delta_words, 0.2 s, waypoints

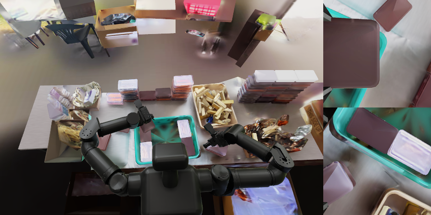R 349 1220 338, -12 98 18, 81 -1 58, 107. L -131 1151 476, -10 98 17, 87 0 49, 90. Camera 1436, -1 89 46, 100 1 0

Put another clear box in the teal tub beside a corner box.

R right 14 down 10 away 14 tipaway 2 tipleft 1 L right 0 tipaway 0 close 16
